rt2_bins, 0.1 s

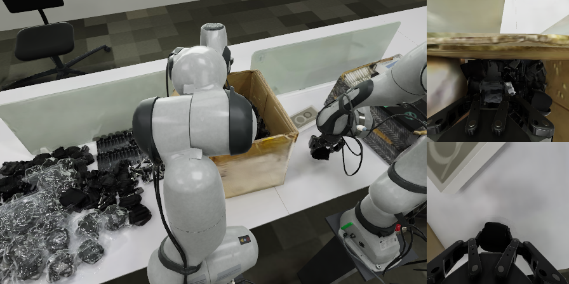R 335 -342 26, 1 11 -99, -41 -90 -10, 67. L 567 66 228, 3 -6 -100, -10 -99 6, 43. Camera -174 349 979, 59 -22 -78, -33 -94 1

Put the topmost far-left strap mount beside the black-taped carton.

0 128 128 128 127 129 128 0 128 128 128 128 128 128 72
